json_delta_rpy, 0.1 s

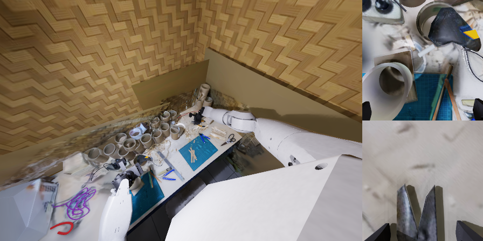R 607 -469 14, 24 25 -94, 72 -69 0, 56. L 442 213 229, 42 0 -91, 0 -100 0, 89. Base. Head -35 56. Camera 184 14 944, 46 -33 -82, -58 -81 0

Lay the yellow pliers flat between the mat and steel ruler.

{"right": {"position": {"x": -1.4, "y": 1.4, "z": 0.0}, "rotation": {"roll": 0.3, "pitch": 0.4, "yaw": 0.2}, "grip": 0.15}}
